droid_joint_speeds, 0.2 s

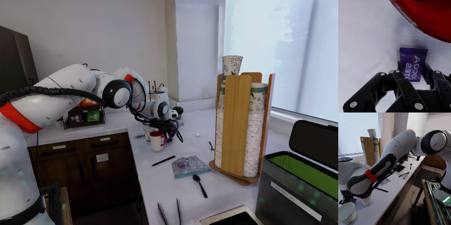R joints 10 59 19 -71 -23 140 12, 735 313 19, 17 7 -98, -36 93 1, 38. Camera 143 -574 512, 54 79 -27, 82 -58 -4

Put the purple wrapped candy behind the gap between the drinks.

[0.00, 0.00, 0.00, 0.00, 0.00, 0.00, 0.00, 1.00]
